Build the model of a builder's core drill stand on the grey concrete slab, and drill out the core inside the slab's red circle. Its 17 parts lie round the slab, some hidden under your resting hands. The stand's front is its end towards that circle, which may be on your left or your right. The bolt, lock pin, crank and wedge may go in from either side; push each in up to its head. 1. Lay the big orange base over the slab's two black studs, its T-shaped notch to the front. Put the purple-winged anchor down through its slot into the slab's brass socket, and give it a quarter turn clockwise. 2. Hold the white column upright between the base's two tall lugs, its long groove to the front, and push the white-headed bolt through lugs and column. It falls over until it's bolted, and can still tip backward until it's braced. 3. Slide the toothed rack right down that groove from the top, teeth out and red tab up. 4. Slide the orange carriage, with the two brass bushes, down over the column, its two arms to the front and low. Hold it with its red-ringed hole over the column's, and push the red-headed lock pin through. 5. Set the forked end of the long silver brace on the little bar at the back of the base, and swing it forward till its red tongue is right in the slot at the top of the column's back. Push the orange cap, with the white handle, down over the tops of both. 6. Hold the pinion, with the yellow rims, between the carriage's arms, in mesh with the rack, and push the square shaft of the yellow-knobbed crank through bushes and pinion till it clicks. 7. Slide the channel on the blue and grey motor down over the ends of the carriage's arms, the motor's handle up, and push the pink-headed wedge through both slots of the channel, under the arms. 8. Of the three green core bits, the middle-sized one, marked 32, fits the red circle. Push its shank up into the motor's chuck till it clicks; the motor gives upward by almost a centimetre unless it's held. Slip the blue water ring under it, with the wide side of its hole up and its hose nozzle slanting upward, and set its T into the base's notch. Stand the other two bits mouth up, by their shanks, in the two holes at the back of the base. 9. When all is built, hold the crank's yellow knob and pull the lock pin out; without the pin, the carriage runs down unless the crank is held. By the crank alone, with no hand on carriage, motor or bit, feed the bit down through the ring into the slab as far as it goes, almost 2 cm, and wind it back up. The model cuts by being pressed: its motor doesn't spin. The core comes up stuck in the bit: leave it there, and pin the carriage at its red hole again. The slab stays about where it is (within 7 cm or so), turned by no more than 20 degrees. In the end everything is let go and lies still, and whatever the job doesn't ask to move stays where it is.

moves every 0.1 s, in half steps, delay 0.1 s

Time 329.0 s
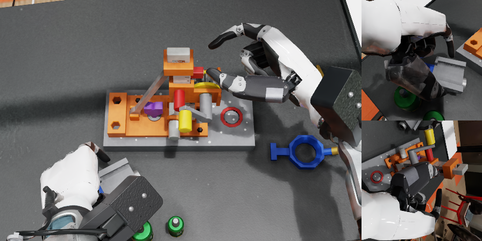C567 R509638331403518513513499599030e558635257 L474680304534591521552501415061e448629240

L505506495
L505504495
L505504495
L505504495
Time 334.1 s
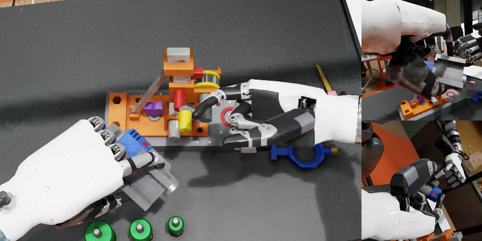C567 R510624304413476457451547573051e566629260 L492643296559575530435566463051e435613233

L514486498534520514490
L518484498536518517490e504510502
L520484499536518519490e504512502
L522482499536516521490
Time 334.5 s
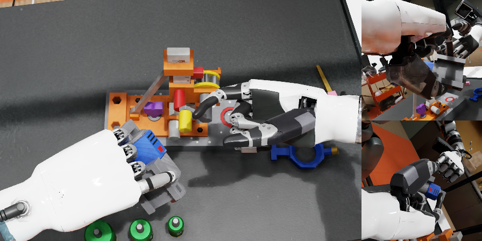C567 R511624304413476457451547573051e566629260 L495642295555575537424563483051e436614234

L521484497535514523490
L525484497535510525490
L525484497535508527490
L525482495531506528490
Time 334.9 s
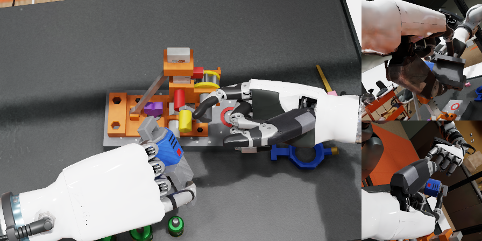C567 R511624304413476457451547573051e566629260 L499640294545575548413550503051e436614234

L523482495525504525490
L519484496518502518490
L516484498512500516490
L512484498508500515490
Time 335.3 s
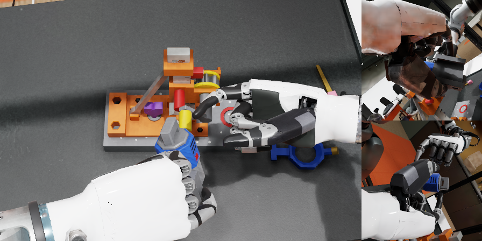C567 R511624304413476457451547573052e566629260 L503638293535575557407534512051e436613234

L515484494506500515490
L518488488502502514490
L514496486499500508490
L509502489
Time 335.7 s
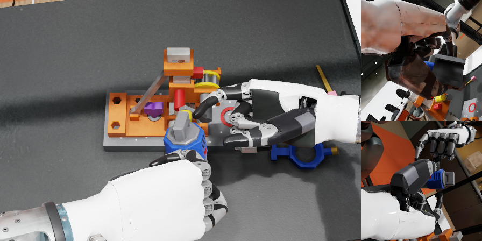C567 R511624304413476457451547573052e566629260 L505635293527574562404522516051e436612237

L505504493492498497490
L505504495493498495490
L503504494493498495490
L502504496493498495490
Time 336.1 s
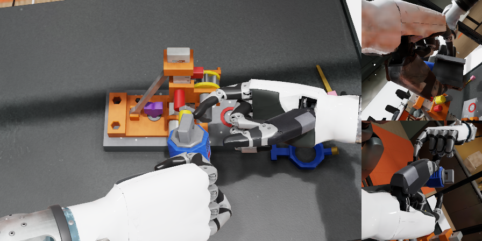C567 R511624304413476457451547573052e566629260 L505636292526574561404522515051e436611237

L502502496495500495490
hold
hold
hold
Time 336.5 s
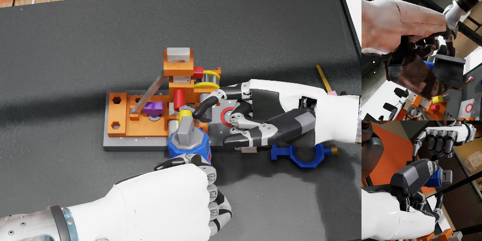C567 R511624304413476457451547573052e566630260 L505636292528575560404524514051e436611237

hold
R494502497
R489506493
R485506490
R483506488
R483506488
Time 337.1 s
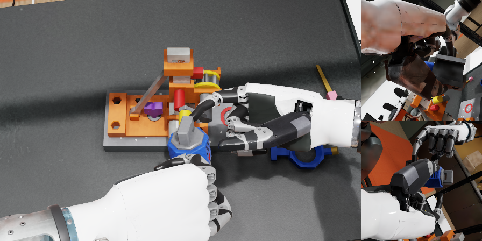C567 R509625303413476458451547573052e566631259 L505636292528575560404524514051e436611237

R482508486
R487506488
R487506488
R487506488
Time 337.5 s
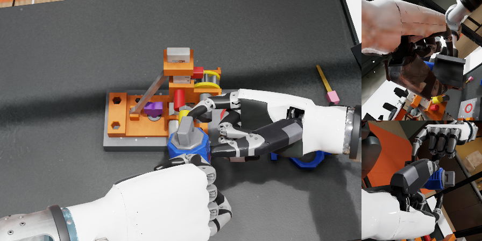C567 R507625302413476458451547573052e565632258 L505636292528575560404524514051e436611237

R487506490
R485506490
R485508488
R487508488
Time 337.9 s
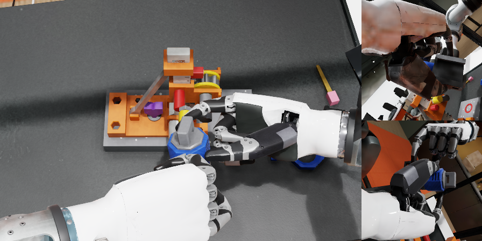C567 R505626300413475458451547573052e564633257 L505636292528575560404524514051e436611237

R491506491
R495504495
R495504495500498500496
R497504496
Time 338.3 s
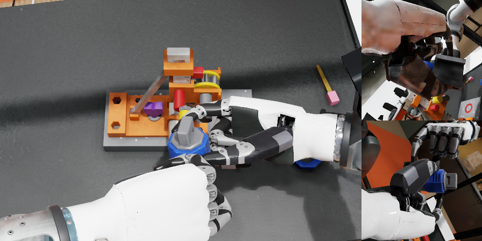C567 R505626300413475458451547573052e564633256 L505636292528575560404524514051e436611237

R497504496
R498504498
hold
hold
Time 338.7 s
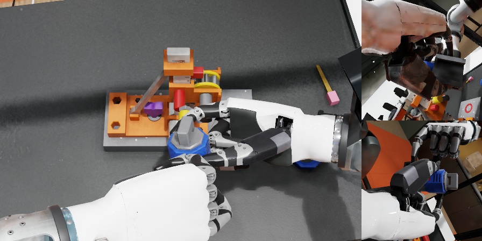C567 R504627299413475457450547573052e564633256 L505636292528575560404524514051e436611237

R500500500500500500460
R500500500500500500460
R500500500500500500463
R500500500500500500463
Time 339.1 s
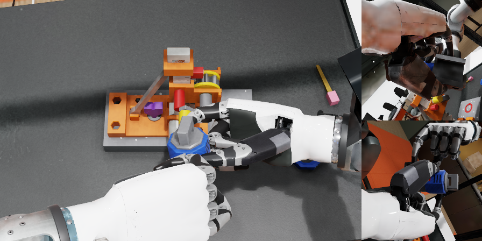C567 R504627299413475457450547573042e564633256 L505636292528575560404524514051e436611237

R500500500500500500463
hold
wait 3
L500500500500500500520
L500500500500500500520
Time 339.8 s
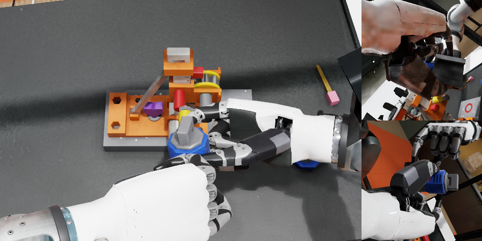C567 R504627299413475457450547573042e564633256 L505636292528575560404524514051e436611237

L500500500500500500517
L500500502500498502506
L498502502
hold
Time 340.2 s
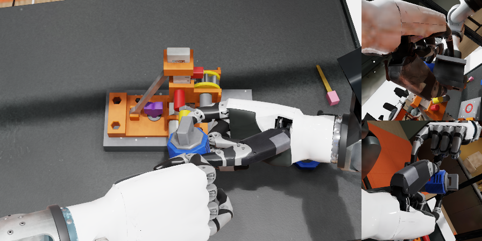C567 R504627299413475457450547573042e564633256 L505636292527575560404524513059e436611237

hold
hold
L501492494
L499486492498502498500
L497474490
